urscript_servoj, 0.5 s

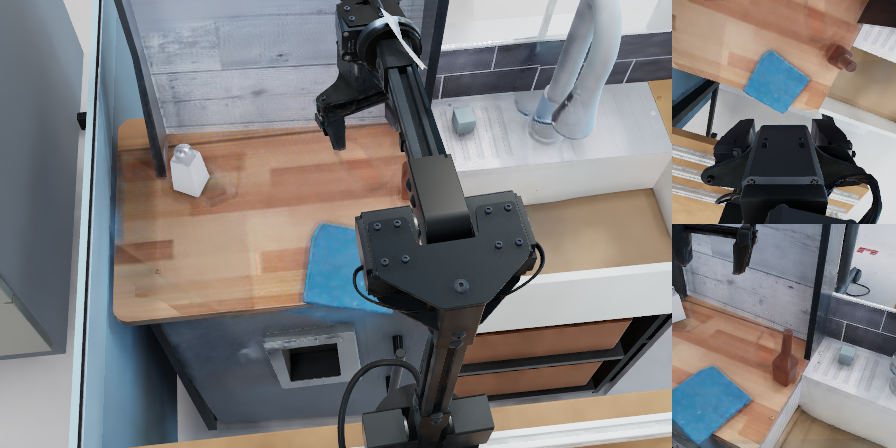R joints 5 1 9 3 88 -18, 281 32 220, -12 0 -99, 38 -93 -4, 56. Camera -190 93 849, 50 -3 -87, -6 -100 0
servoj([0.0935, 0.0171, 0.1642, 0.0524, 1.5383, -0.3156])
rq_move(0)

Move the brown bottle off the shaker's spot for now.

servoj([-0.0507, 0.0648, 0.2880, 0.0948, 1.2018, -0.4543])
rq_move(53)
